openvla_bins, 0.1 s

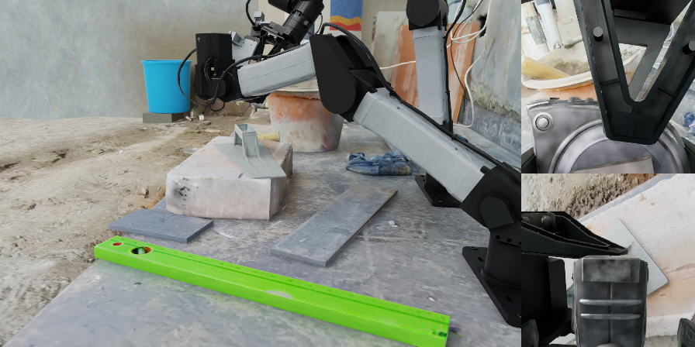R 16 -241 1068, -56 83 -2, 38 27 89, 77. L -4 -213 1064, 55 -21 81, 81 35 -47, 67. Camera 305, 0 -96 -27

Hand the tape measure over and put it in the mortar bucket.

127 129 128 128 128 128 203 128 128 128 128 128 128 70
